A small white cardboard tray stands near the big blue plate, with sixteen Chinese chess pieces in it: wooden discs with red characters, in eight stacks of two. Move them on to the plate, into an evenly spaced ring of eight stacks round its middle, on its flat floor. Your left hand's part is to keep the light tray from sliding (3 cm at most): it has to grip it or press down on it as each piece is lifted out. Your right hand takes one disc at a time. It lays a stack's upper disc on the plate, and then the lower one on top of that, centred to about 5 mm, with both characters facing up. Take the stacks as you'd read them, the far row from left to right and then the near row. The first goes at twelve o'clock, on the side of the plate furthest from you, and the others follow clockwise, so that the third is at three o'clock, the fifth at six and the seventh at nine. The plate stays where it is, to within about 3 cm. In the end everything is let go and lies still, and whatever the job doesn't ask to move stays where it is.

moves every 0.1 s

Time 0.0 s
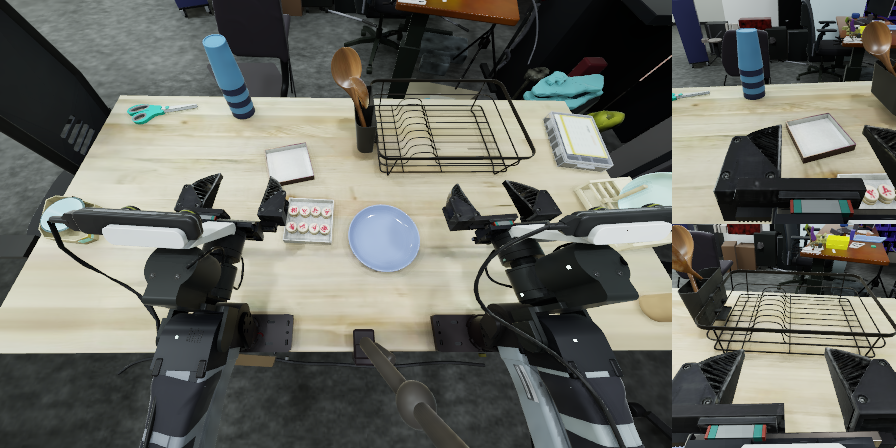C566 R578593310494510599600496506093 L461590312506504600600502494093

R497501500499499499460 L500502500498501502460
R495501500498498498460 L501503501497501503460
R488503500495494496465 L502506501493503507460
R482504500494492493483 L503507501490505511460
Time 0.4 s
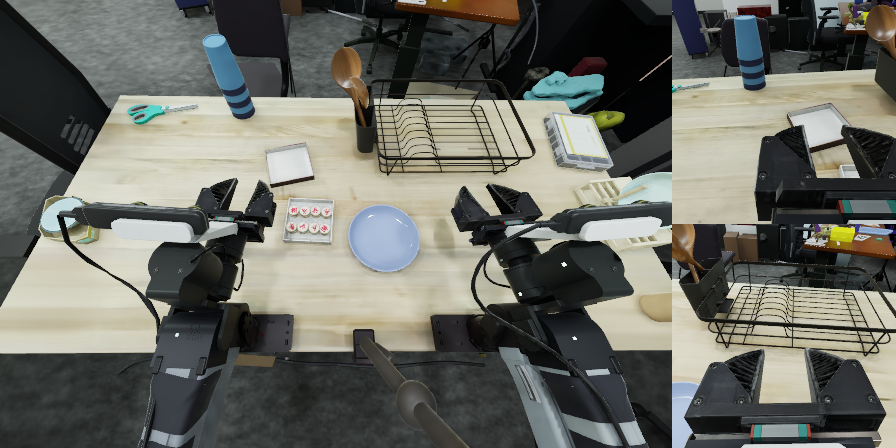C566 R576596310492516598599495509042 L461595312506512599600504494033

R472500500492487490492 L505505499487508515460
R466493500493484488500 L508497498487512518477
R460490500492482486500 L510498495485516519495
R456491501490480484500 L512501492484520519500
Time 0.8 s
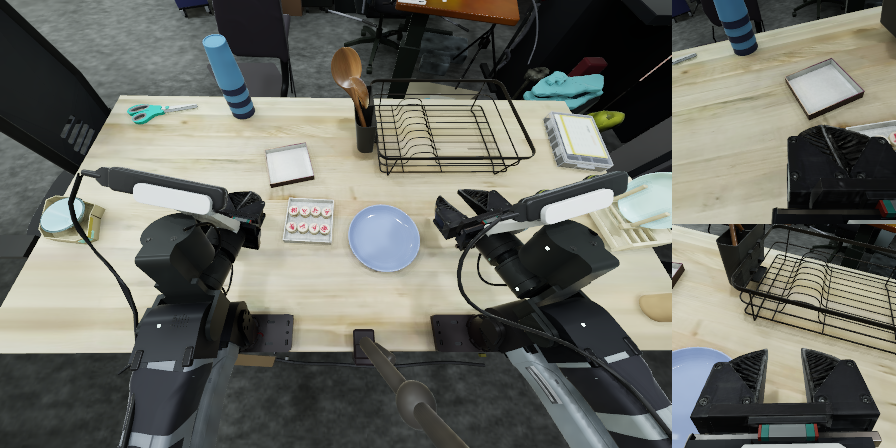C566 R563602309475533591594486531038 L461603310510538592597516483000

R452494502488478482500 L515502488484525516500
R451494503488477481500 L518501485484528514500
R447495504488475481500 L522501482486532508500
R444495505487474481500 L525500481489534504500
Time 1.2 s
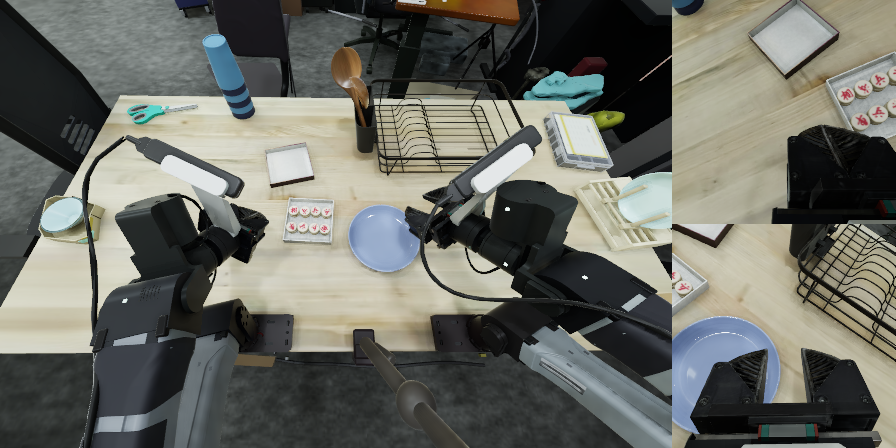C566 R547607307462559571577478560038 L464612301524565572589515457000

R441495506487472482500 L527499481493533497500
R438495506487471483500 L529497482497533493500
R437495505487470484500 L528495487503529488500
R435494505487470486500 L527493491507527484500
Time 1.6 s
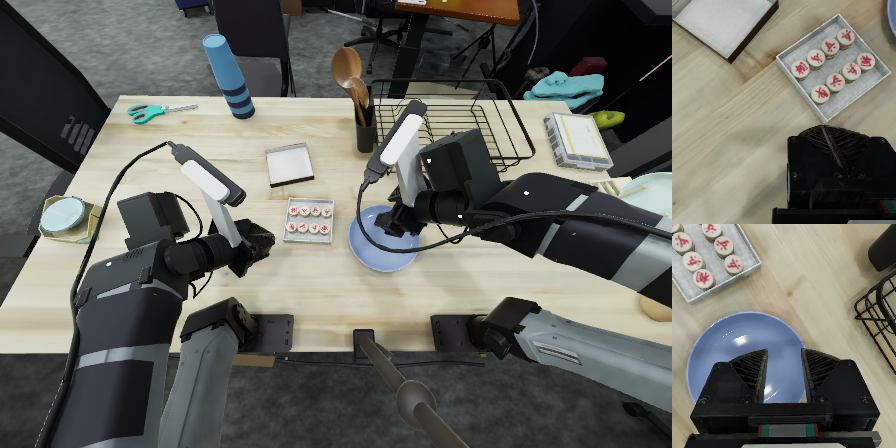C566 R530613307463583541551481584038 L470619293547572551575498434000

R438494505487471488500 L524491496511522481500
R440495504488473489500 L521491499513518479500
R444495504489475492500 L517490502515513480500
R448496504490477493500 L515492503515509480500
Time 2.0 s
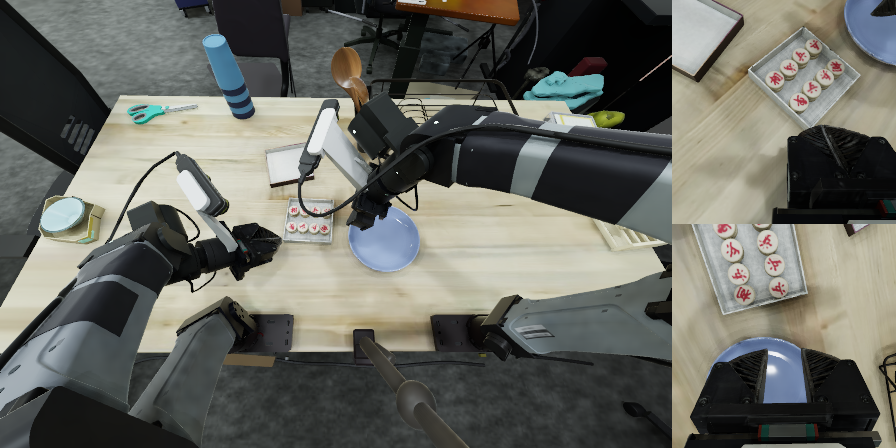C566 R516615307471594517527491596038 L474620291565561545564487425000

R456496504492481495500 L511491504515505483500
R460496504494483497500 L507489507515503485500
R469494503496487500500 L504488509514501489500
R475494503498490501500 L503489509512500491500
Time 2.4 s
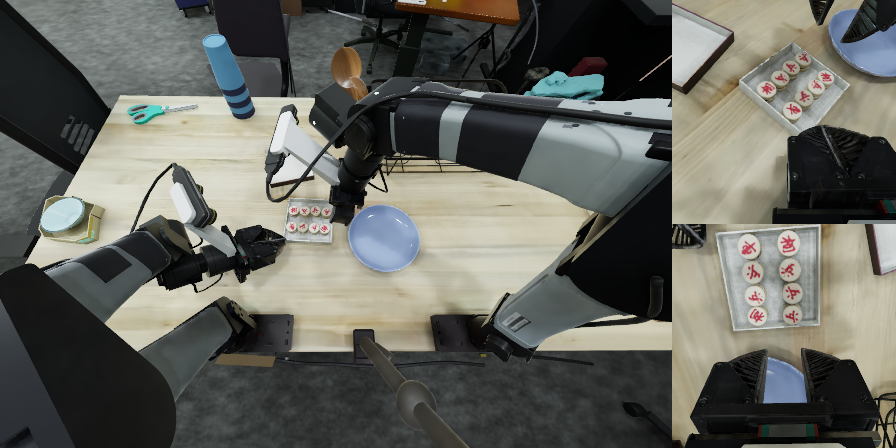C566 R505617308479598502510500600038 L476621291575547546559483421000

R482493501499494502500 L502489507510500494500
R486493501500496503500 L502491505507499495500
R488494500500497503500 L501492504506499496500
R489494501500497503500 L501492504505499497500
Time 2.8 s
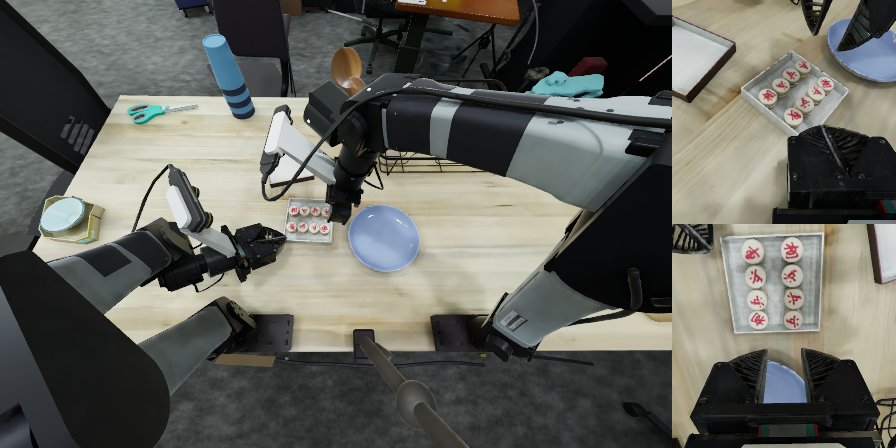C566 R504617308479598501507501600038 L477620292577542548558485420000

R489494501500497503500 L500494504504499497500
R490494501500498503500 L500496502
R492495500500498503500 L500498501
R494497499
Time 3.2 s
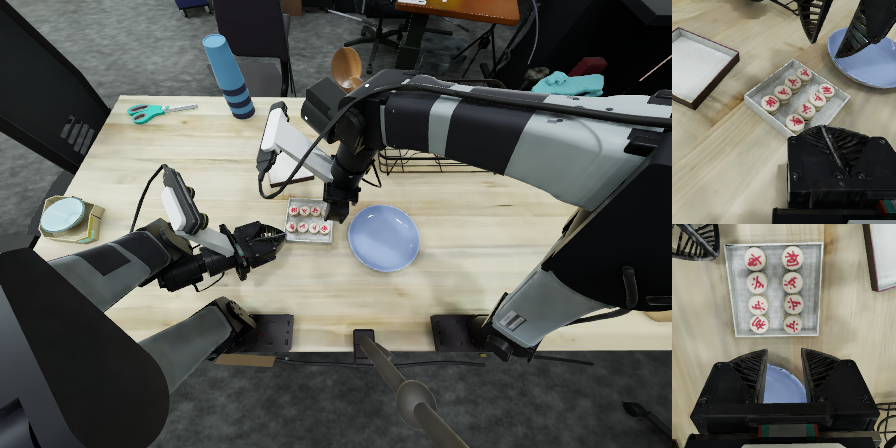C566 R502615308477597501505501600038 L477618293577539550559486420000

R497499500
hold
hold
hold
R495502502 L500503500
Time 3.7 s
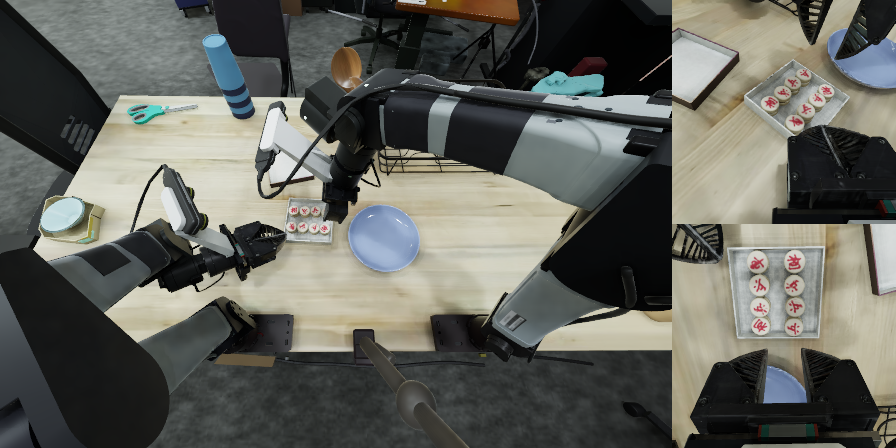C566 R501615308476597500504501600038 L477618293577539550559486420000

R491503502 L500505501
R480507504 L500508502
R472510506 L501509503
R465513508501502500500 L502511502497500499500
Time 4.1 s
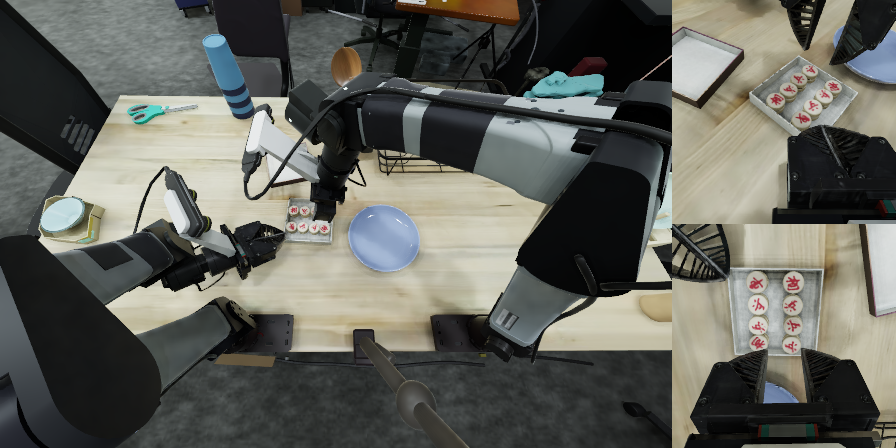C566 R494618309476597499502501600038 L476621294576539552560490420000

R462515509501503500500 L503512500496500499500
R463514510502504500500 L504511498496501498500
R466513511502505500500 L504510498496501498500
R476510510502505500500 L503509499497501499500
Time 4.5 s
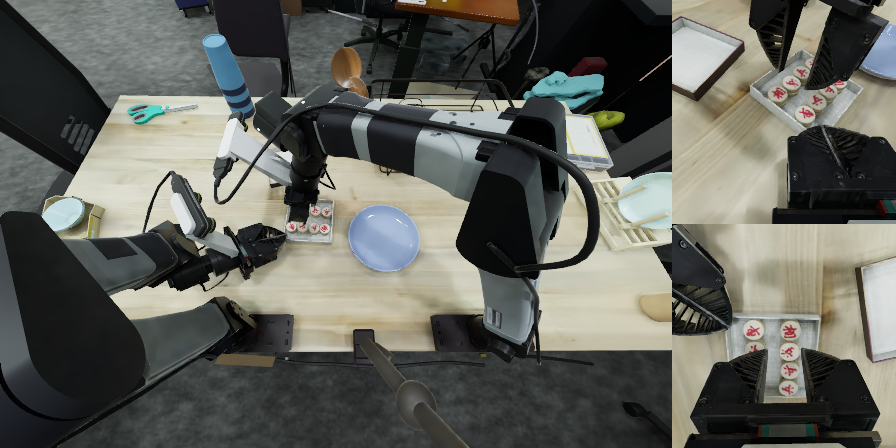C566 R481623310474597499502501600038 L476624295576539551560488421000

R485507509502505499500 L503508499
R494506508502504499500 L502508499
R499506507502504499500 L502508499
R502506505502503498500 L502508499
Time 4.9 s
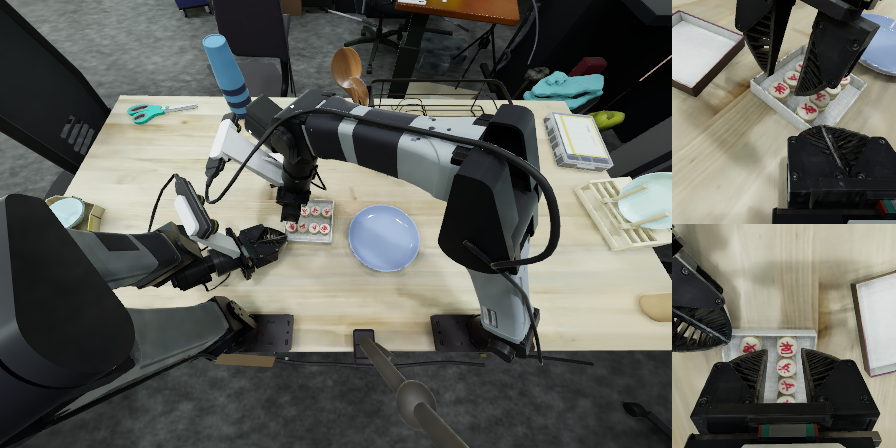C566 R477624312473596500503501600038 L476626295576539551560487421000

R503506504502503498500 L502508499
R504506504501503498500 L502507498
R504506503501503497500 L502507497497501501500
R505506503501503497500 L501507497496501502500
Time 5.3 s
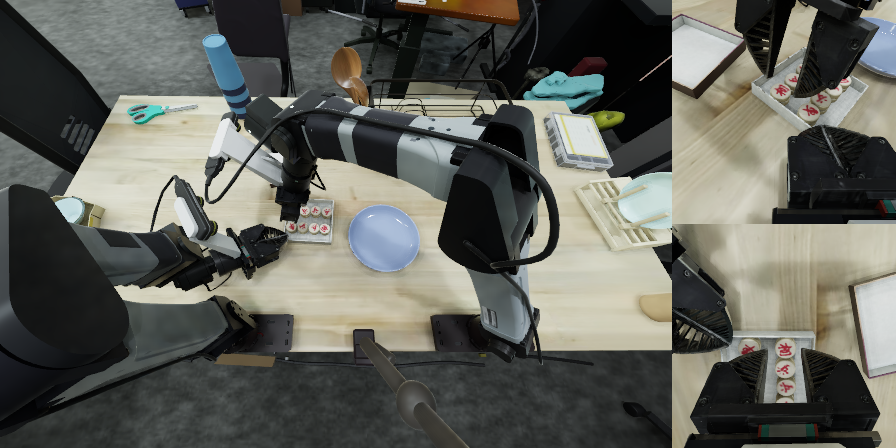C566 R477624312473596501503500600038 L476627295577537552560488421000

R505506503501503497500 L501507497496501502500
R504504502501502498500 L501506497496501502500
R503503501 L501506497496501502500
R503503500 L501506497496501502500
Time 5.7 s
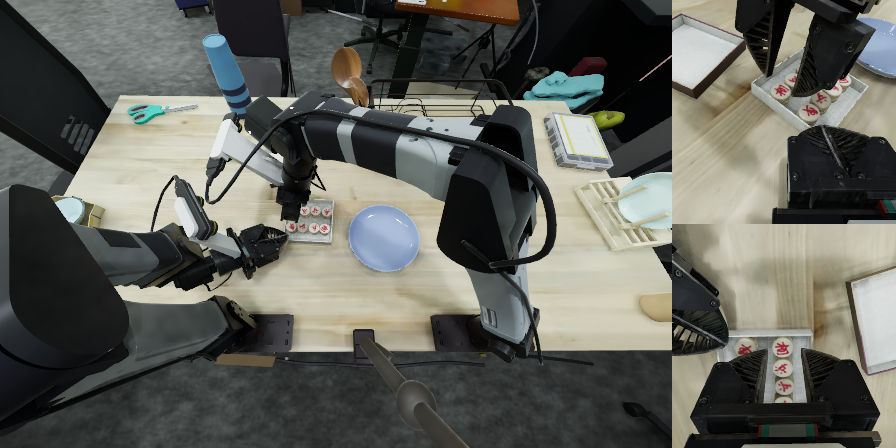C566 R477625313474597502505499600038 L476627295577537552560487421000

R502503499 L501506497497501502500
R502503499 L500506497497501503500
R502503498 L500506497497501503500
R502502498 L500506497497501503500
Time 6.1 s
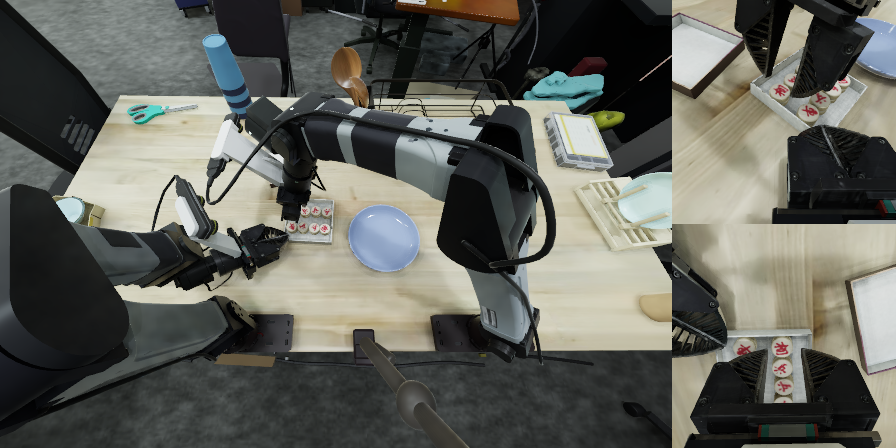C566 R478625313475597502505499600038 L477627295577537552559486421000

R501502499 L500506497498501503500
L499506498498501503500
L499506497498501503500
L499505498498501502500
L499505498498500502500
R500502498499500499500 L499505498499500503500
R500504497 L499505498
R500507498 L499505498
R500510498498500498500 L499505498
R501511498 L499505498
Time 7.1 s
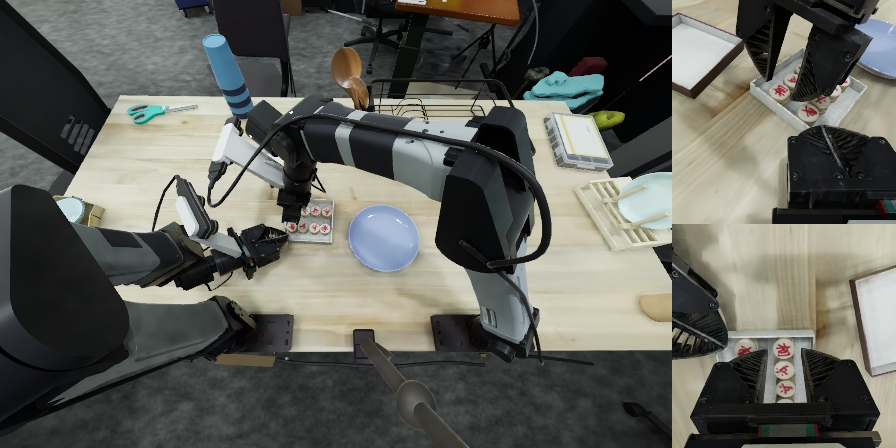C566 R478627312476597502505499600038 L477627295577537551559486421000

R500509499 L499505498
R500503500 L499505498
L499505498
L499505498
L499505498
L499505498
L499505498
L499505498
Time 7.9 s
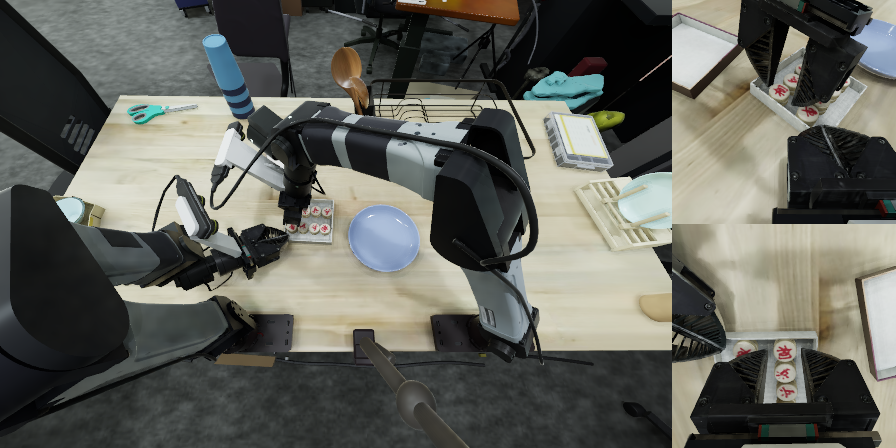C566 R478629312477597500505501600038 L477627295577537551559486421000

L499505498
R499498500 L499505498
R498497501 L499505498
R498497501 L499505498
R498497501 L499505498
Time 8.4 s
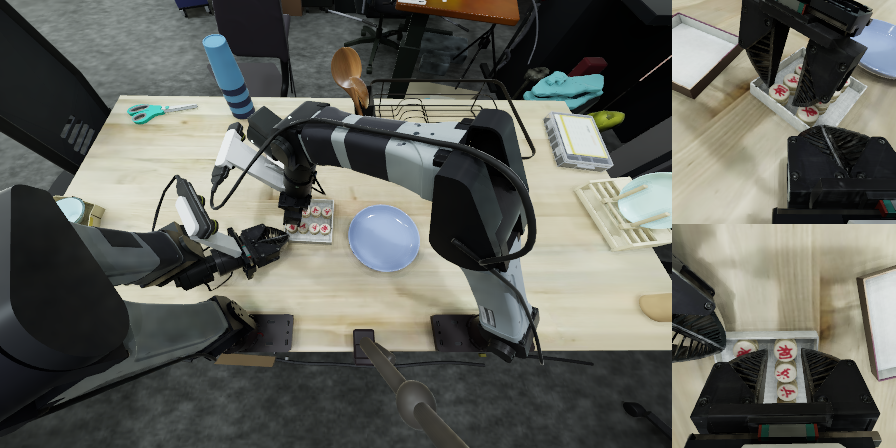C566 R478629312478597500505501600038 L477627295577537551559486421000

R498498501 L499505498
R498498501 L499505498
R498498500 L499505498
L499505498
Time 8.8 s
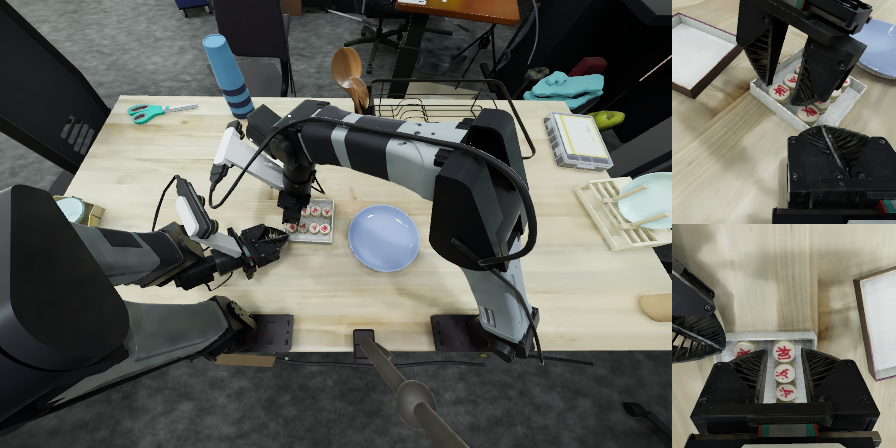C566 R478629312477597501505501600038 L477627295577537551559486421000

L499505498
L499505498
R500501499500500500479 L499505498
R500501499500500500479 L499505498
R500501499500500500490 L499505498
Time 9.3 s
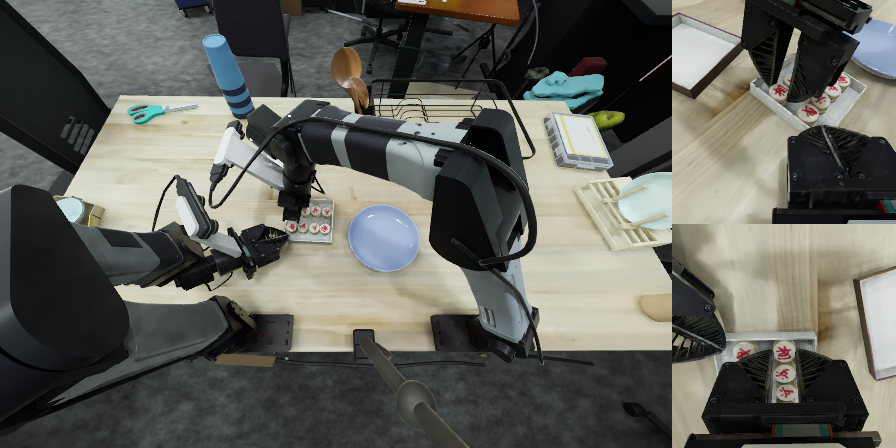C566 R478629312477597501506501600023 L477627295577537551559486421000

R500501499500500500494 L499505498
R500501499500500500494 L499505498
R500501499500500500494 L499505498
R499489501502500502504 L499505498
R498477502503500504500 L499505498
R498469503504500505500 L499505498
R497461503505500507500 L499505498
R510458502506501507500 L499505498
R522459500505501506500 L499505498
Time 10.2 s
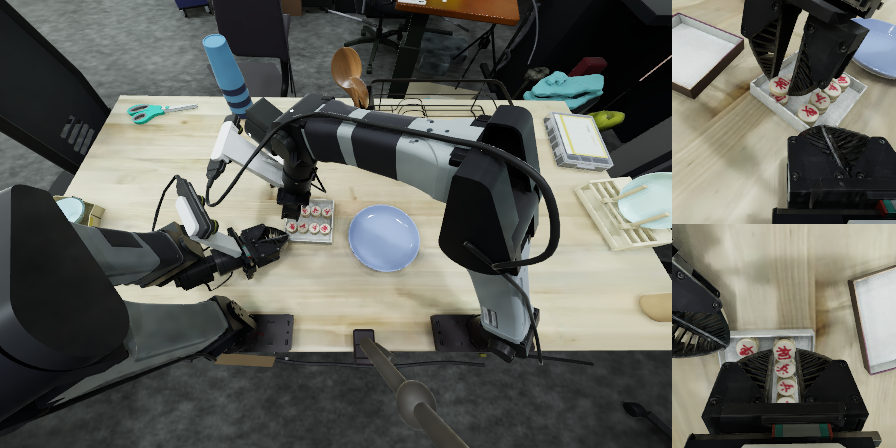C566 R478625312475597502505499600023 L477627295577537551559486421000

R548470496503502504500 L499505498
R568483495501503501500 L499505498
R589493495499504499500 L499505498
R595495496499504499500 L499505498
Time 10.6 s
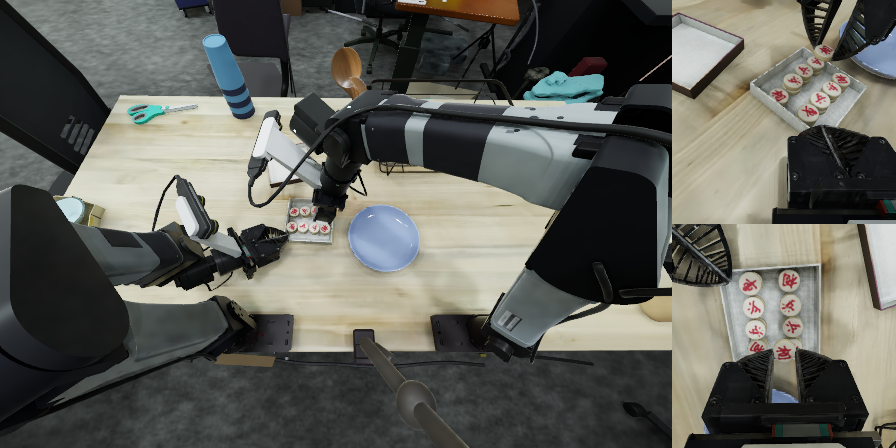C566 R501621308476597503511500599023 L477627295577537551559486421000

R590499493500502500500 L499505498
R583502492501501500500 L499505498
R564506492 L499505498
R549508493501498501500 L499505498
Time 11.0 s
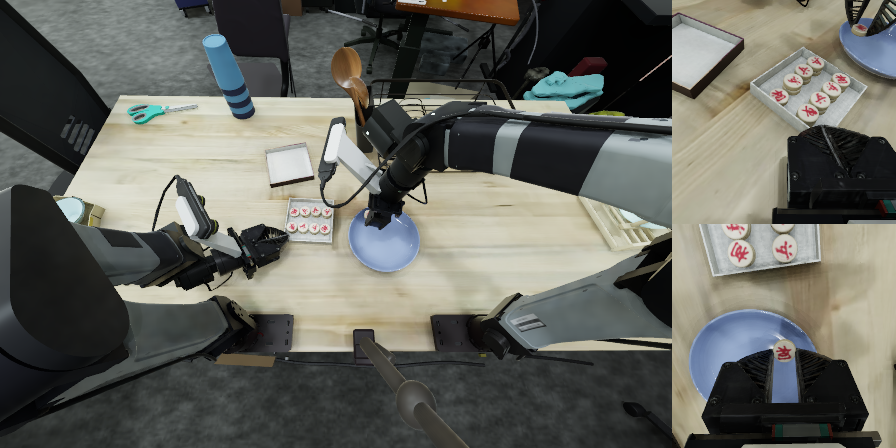C566 R527624306478597502517502599023 L477627295577537551559486421000

R527506496501497501500 L499505498
R514503497501497501500 L499505498
R505498499502497502500 L499505498
R504497499501498502500 L499505498
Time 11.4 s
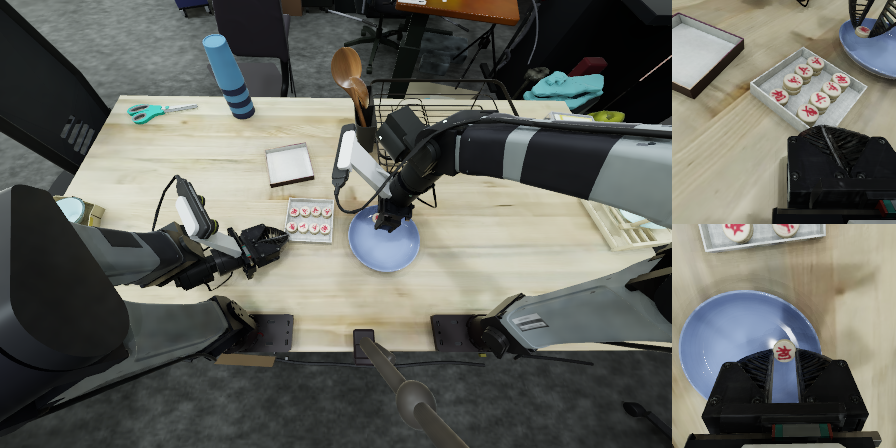C566 R531626305478598502515502599023 L477627295577537551559486421000

R505496499 L499505498
R505496499 L499505498
R505496499 L499505498
R505496499 L499505498
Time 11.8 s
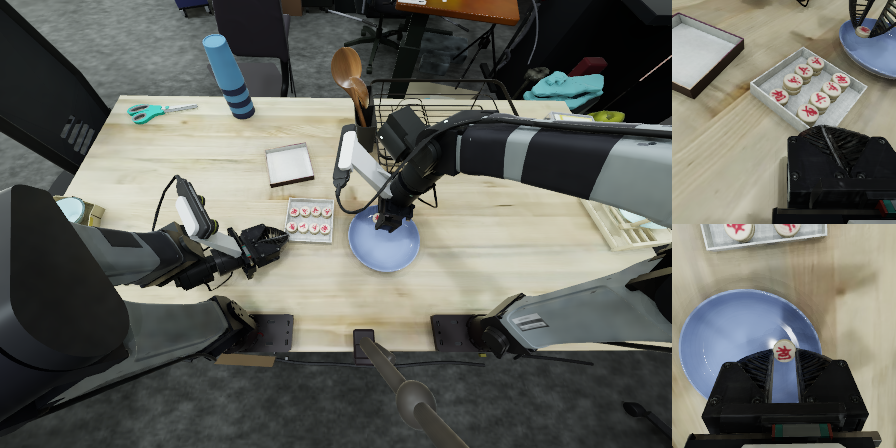C566 R531626305478597501514502599023 L477627295577537551559486421000

R504496499 L499505498
R502497500 L499505498
L499505498
L499505498
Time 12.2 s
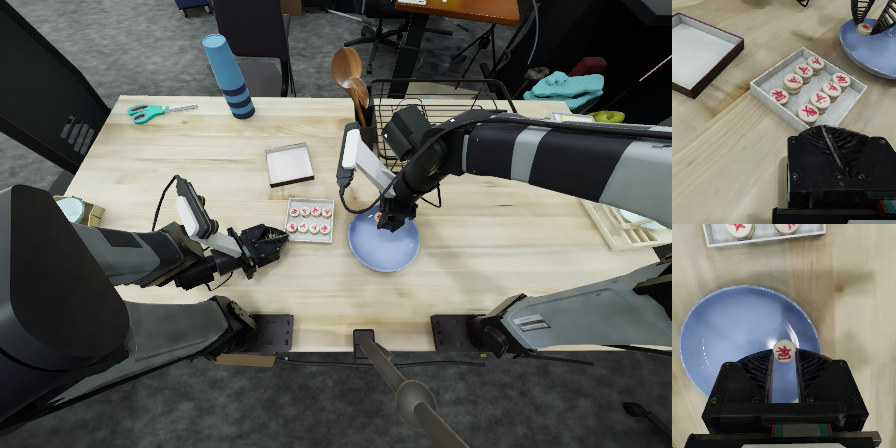C566 R531625305476597502513501599023 L477627295577537551559486421000

L499505498
L499505498
L499505498
R504501501 L499505498
R507502502 L499505498
R506506502 L499505498
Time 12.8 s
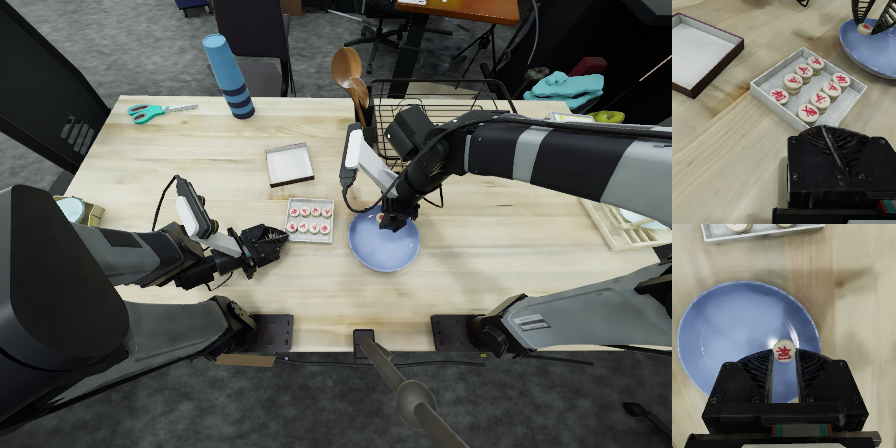C566 R533625305477597502514502599023 L477627295577537551559486421000

R503509502 L499505498
R500511501 L499505498
R500512500 L499505498
R500511499 L499505498
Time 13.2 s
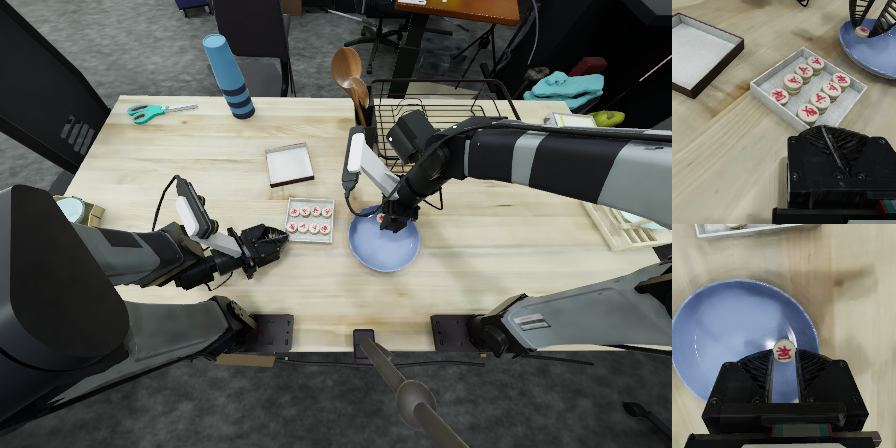C566 R534628306476597503514500599023 L477627295577537551559486421000

R500509499 L499505498
R500507499 L499505498
R500507500 L499505498
R500507499 L499505498
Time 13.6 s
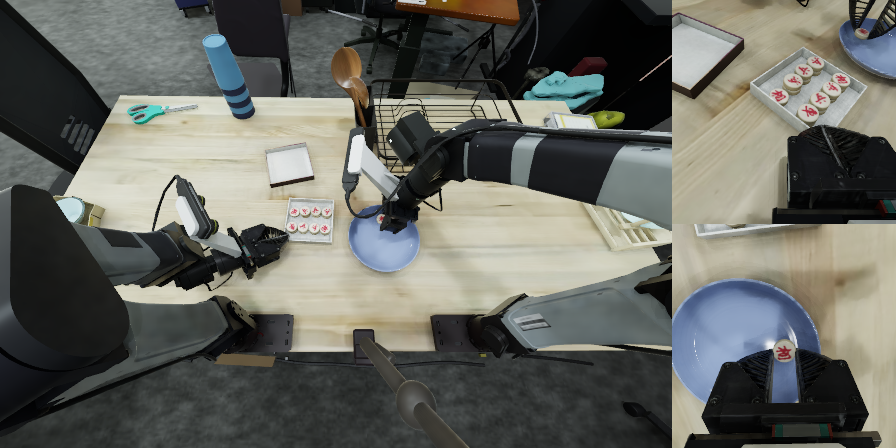C566 R534628306476597503514500599023 L477627295577537551559486421000

R500506500 L499505498
R500506499 L499505498
R500505499 L499505498
R500503500 L499505498
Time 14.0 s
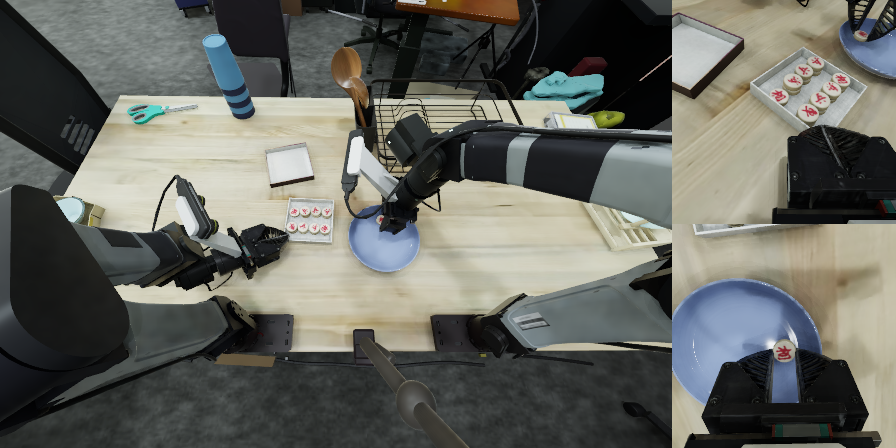C566 R534629306476597502514501599023 L477627295577537551559486421000

L499505498
L499505498
R500500500500500500514 L499505498
R499500500500500500510 L499505498
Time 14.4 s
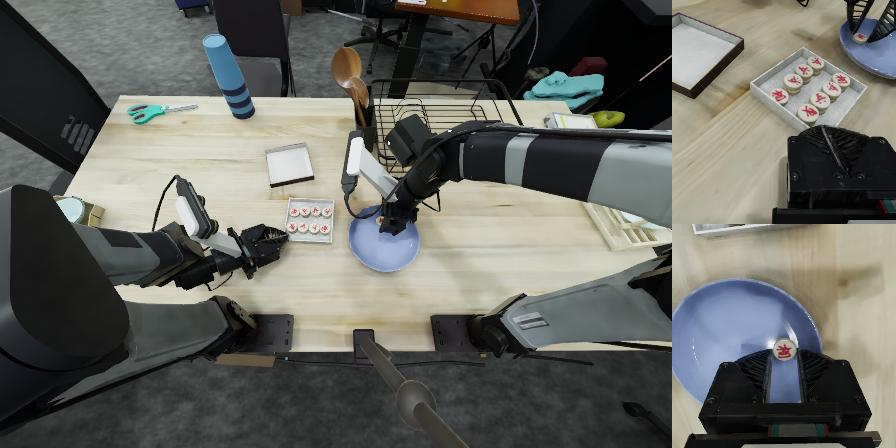C566 R534630306477597502514502599031 L477627295577537551559486421000

R500500500500500500505 L499505498
L499505498
L499505498
L499505498
L499505498
R499491501503500502500 L499505498
R498483502505500503500 L499505498
R499475502506500503500 L499505498
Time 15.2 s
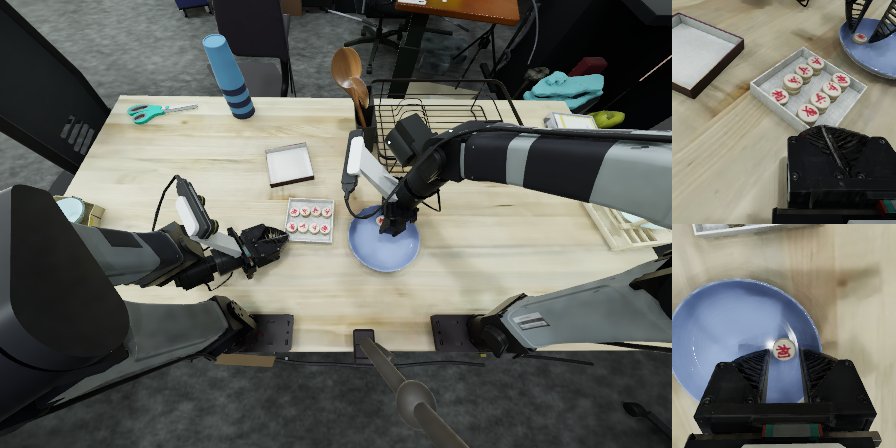C566 R533629306476597503514500599034 L477627295577537551559486421000

R499468502507500504500 L499505498
R491467502505500503500 L499505498
R482467504504499502500 L499505498
R462473510504499502500 L499505498
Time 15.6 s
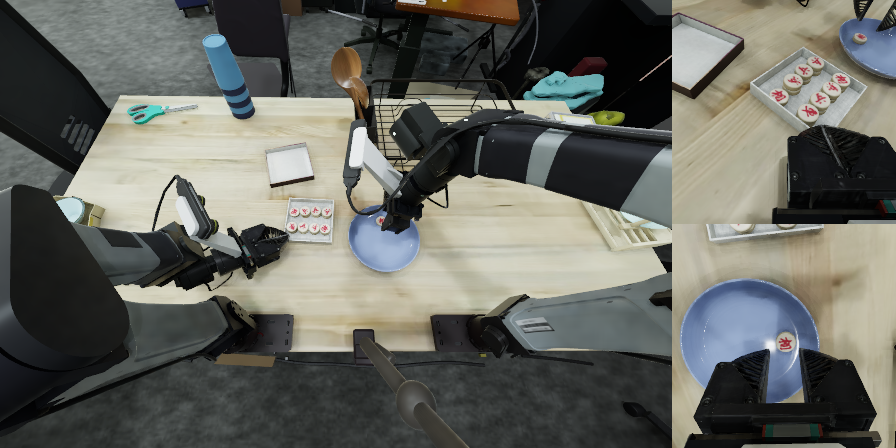C566 R531622306474596505513498599034 L477627295577537551559486421000

R445480512504498502500 L499505498
R433491510501499500500 L499505498
R427497510499500499500 L499505498
R423497512500501499500 L499505498
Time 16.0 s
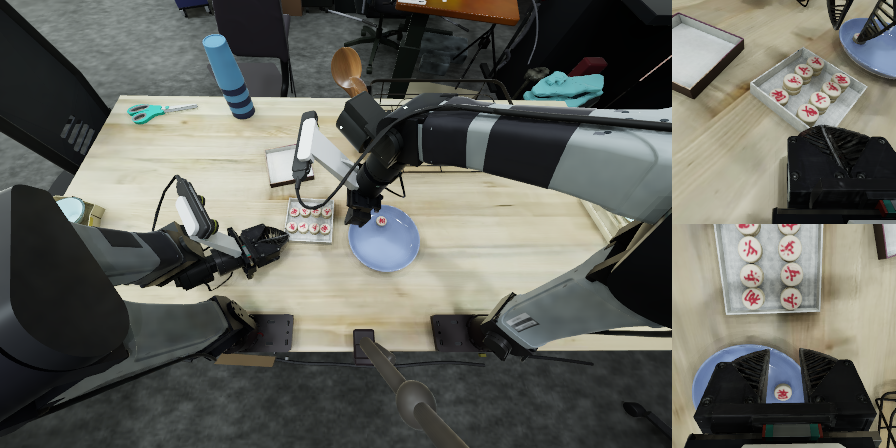C566 R509621308473596503506499600034 L477627295577537551559486421000

R422496513501501499500 L499505498
R428500512 L499505498
R434503511502502499500 L499505498
R451506509502502499500 L499505497
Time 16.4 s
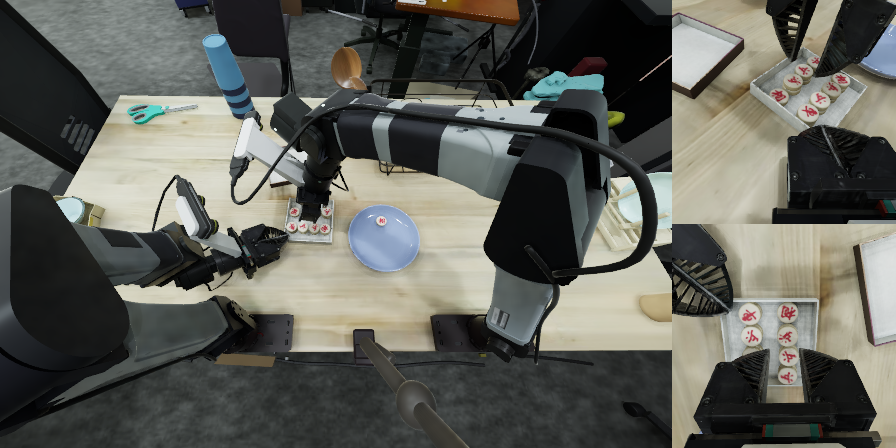C566 R487623311473596501504500600034 L477627295577537551559486421000

R463508508502502499500 L499505498
R479504505502502499500 L499505498
R488501504503502499500 L499505498
R494497503503502499500 L499505498
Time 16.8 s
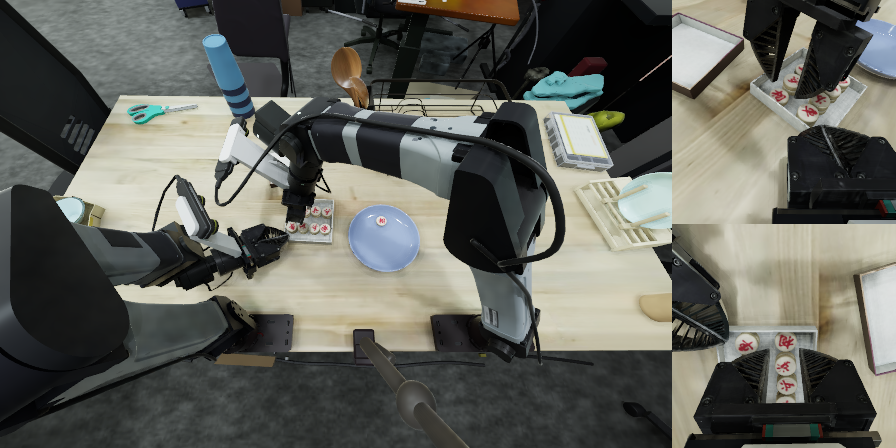C566 R480627312474597500504501600034 L477627295577537551559486421000

R494495503503502500500 L499505498
R494495503503501500500 L499505498
R494495503503501500500 L499505498
R494495503503501500500 L499505498
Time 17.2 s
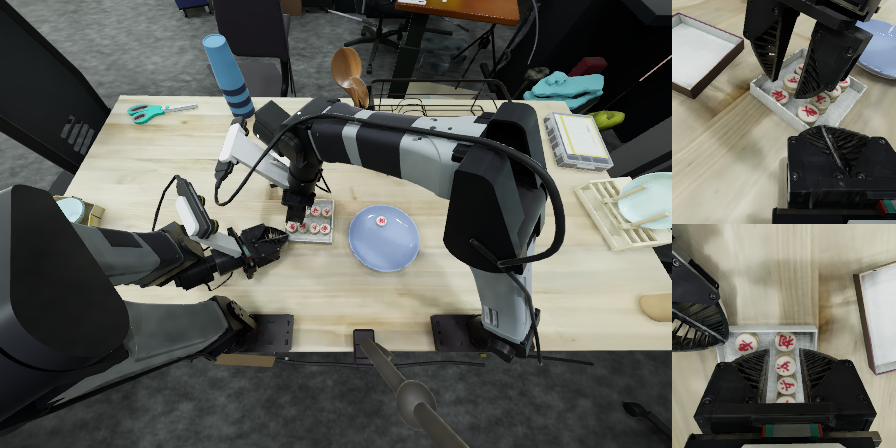C566 R479627312474597500505501600034 L477627295577537551559486421000

R494495503503501500500 L499505498
R495495502 L499505498
R497497501 L499505498
L499505498
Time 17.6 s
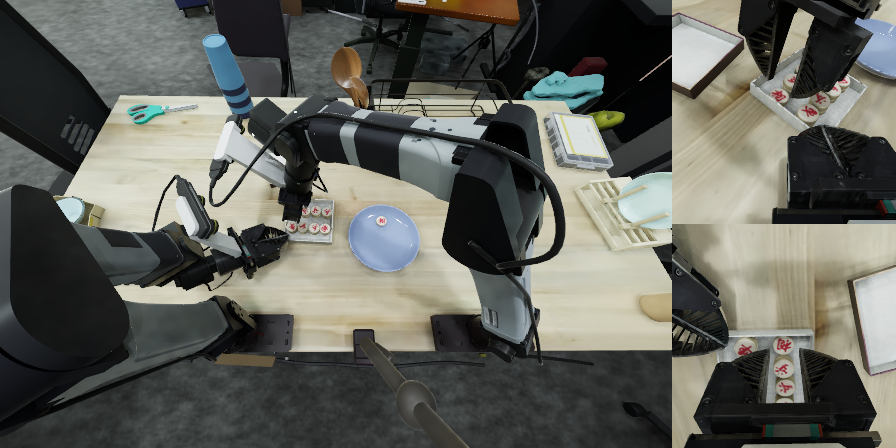C566 R478626312473596502505499600034 L477627295577537551559486421000

L499505498
L499505498
L499505497
L499505497
R501504498499500499500 L499505498
R501508496498500498500 L499505498
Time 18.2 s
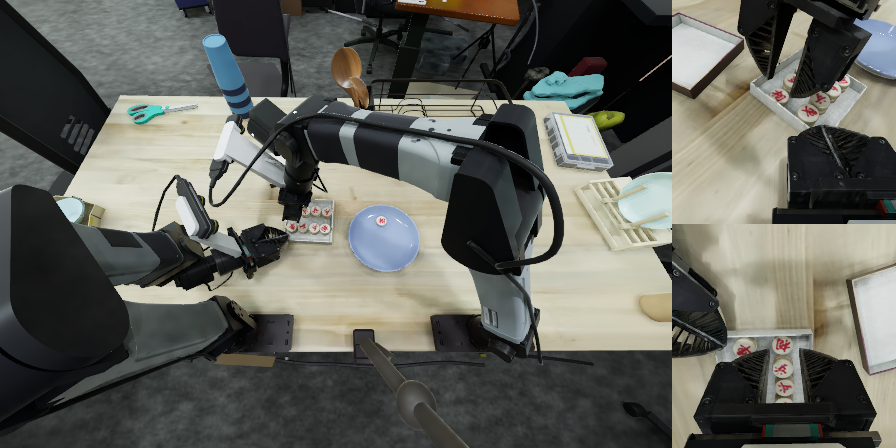C566 R478626313474597503505499600034 L477627295577537551559486421000

R501513497498500497500 L499505498
R500516498498500497500 L499505497
R500513499 L499505497
R500509500 L499505498
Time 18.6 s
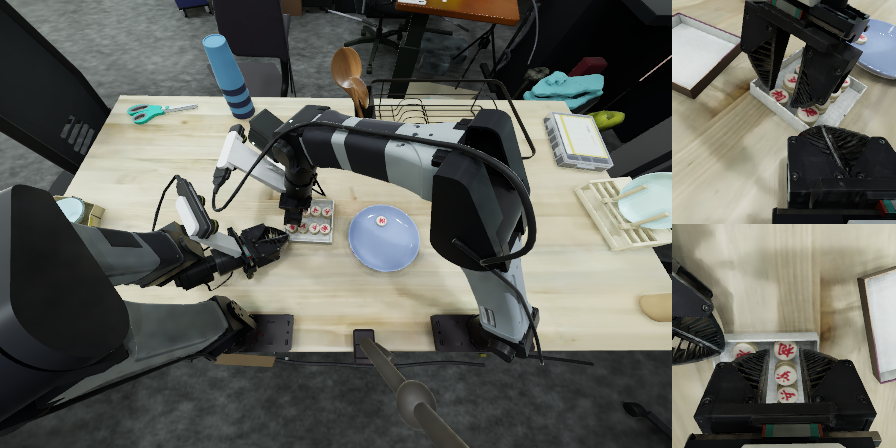C566 R478631312477597500506501600034 L477627295577537551559486421000

R500503500 L499505498
L499505498
L499505498
L499505498
L499505498
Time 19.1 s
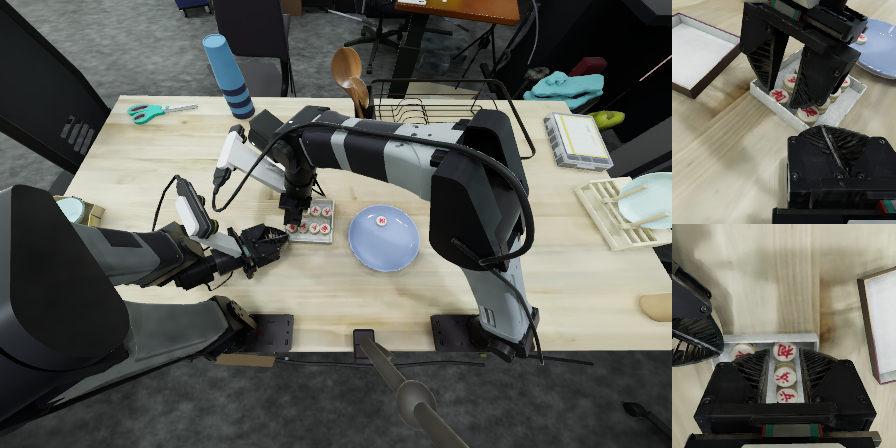C566 R478631312477597501506501600034 L477627295577537551559486421000

R500502499 L499505497
R501502499 L499505497
R501502498 L499505498
R502502498 L499505498
R502502498 L499505498
R502502498 L499505498
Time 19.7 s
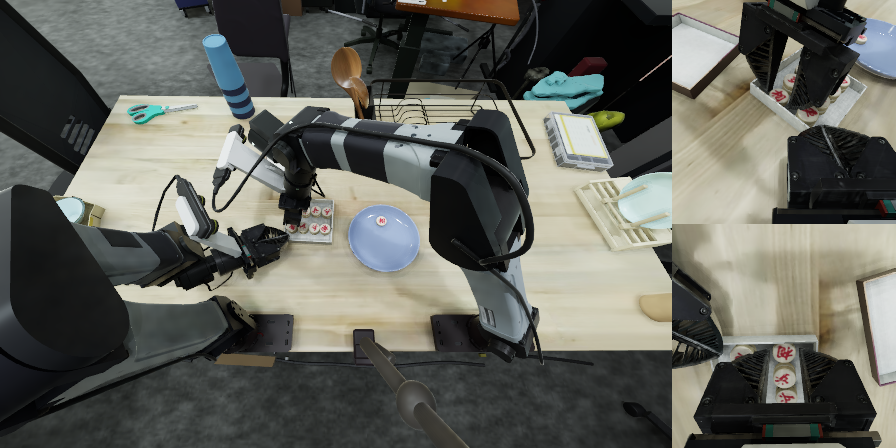C566 R478631312477597501505500600034 L477627295577537551559486421000

R502501499 L499505497
L499505497
L499505498
R501500499500500500483 L499505498
R501500500500500500483 L499505497
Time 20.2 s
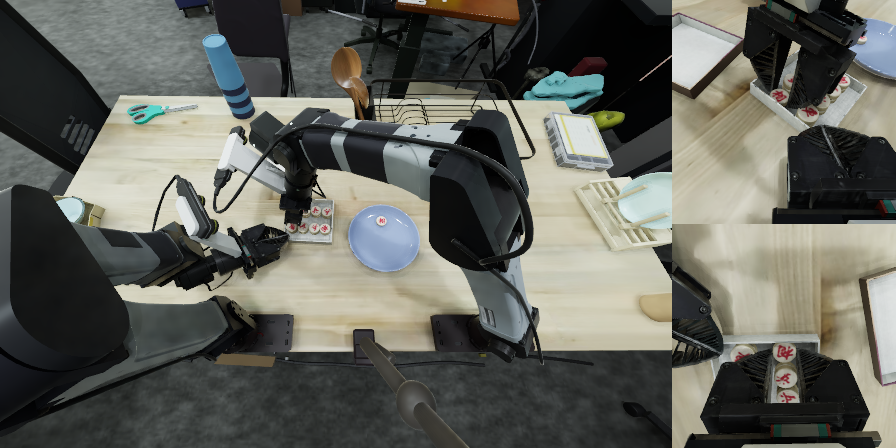C566 R478632312477597501505501600024 L477627295577537551559486421000

R500499500500500500492 L499505497
R500499500500500500494 L499505498
R500499500500500500494 L499505498
R500499500500500500494 L499505497
R498487501502500502504 L499505498
R497475503503500504500 L499505498
R496467503504500506500 L499505497
R495459504505500507500 L499505497
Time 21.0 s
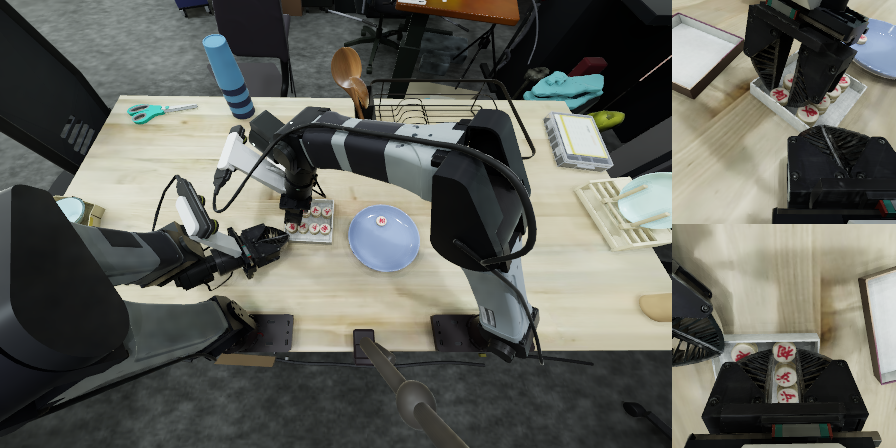C566 R478630312476597501505500600024 L477627295577537551559486421000

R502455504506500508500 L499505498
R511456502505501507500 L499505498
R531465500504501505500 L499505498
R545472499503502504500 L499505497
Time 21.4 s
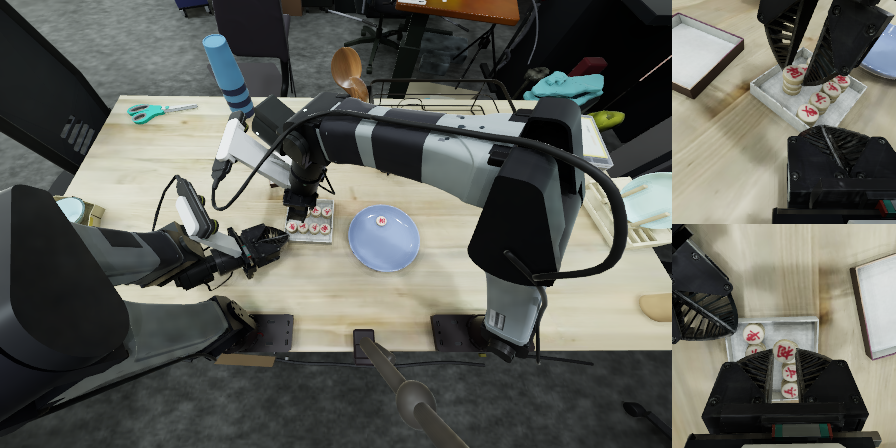C566 R483622310473596504506497600024 L477627295577537551559486421000

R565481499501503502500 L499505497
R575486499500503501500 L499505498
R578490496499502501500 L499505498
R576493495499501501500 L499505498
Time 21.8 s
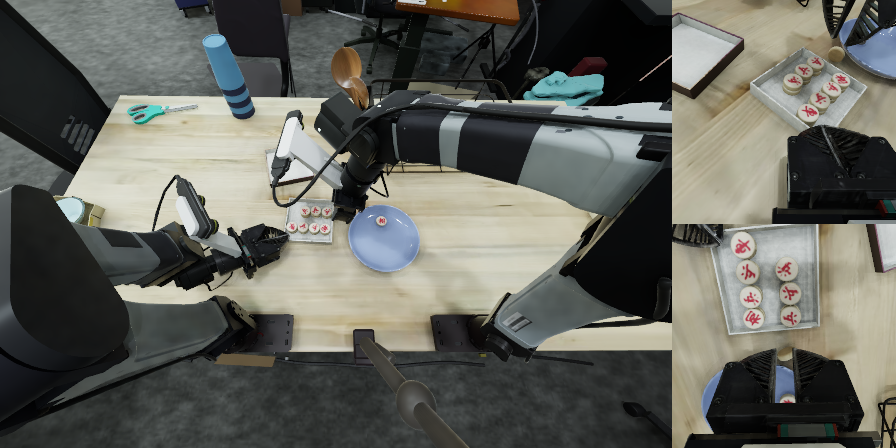C566 R510620308477597503513500599018 L477627295577537551559486421000

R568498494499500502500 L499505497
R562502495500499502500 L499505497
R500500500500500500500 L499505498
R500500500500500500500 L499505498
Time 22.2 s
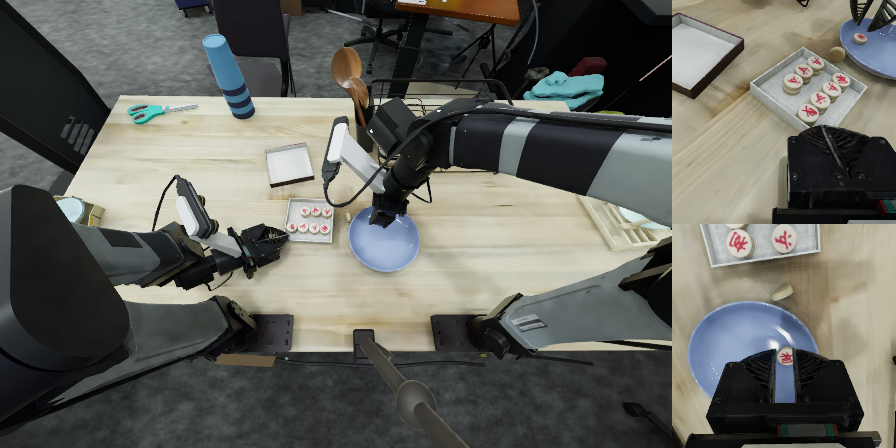C566 R526622306480598502515501599018 L477627295577537551559486421000

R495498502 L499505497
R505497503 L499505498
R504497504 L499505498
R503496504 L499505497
